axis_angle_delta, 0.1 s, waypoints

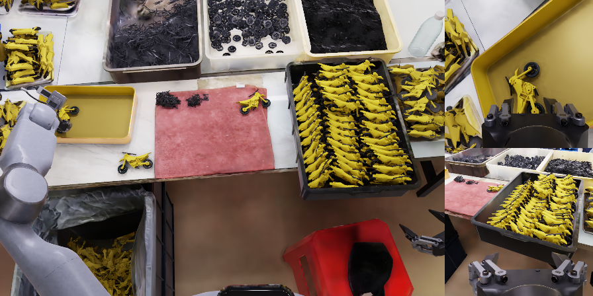R 295 -447 207, 74 31 -59, 39 -92 0, 90. L 718 592 48, 52 20 -83, -40 -80 -44, 52. Camera 21 28 1145, 46 1 -89, -2 -100 -2

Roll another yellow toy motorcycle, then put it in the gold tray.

left position: -3.1 -4.9 4.0; rotation: -0.26 0.31 -0.91 10.9; gripper: 5.2
